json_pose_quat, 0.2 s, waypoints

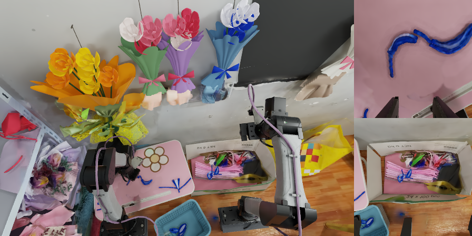R 272 -324 771, 44 -1 -90, -2 -100 0, 90. L 266 265 402, 2 1 -100, -51 -86 -2, 28. Camera -93 12 1455, 57 -3 -82, -10 -99 -3
{"right": {"position": [0.272, -0.324, 0.771], "rotation": [0.001, 0.974, -0.012, 0.228], "gripper": 0.090}, "left": {"position": [0.266, 0.265, 0.402], "rotation": [0.009, -0.964, 0.267, -0.009], "gripper": 0.028}}

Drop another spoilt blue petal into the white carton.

{"left": {"position": [0.285, 0.282, 0.404], "rotation": [0.000, -0.962, 0.273, 0.001]}}
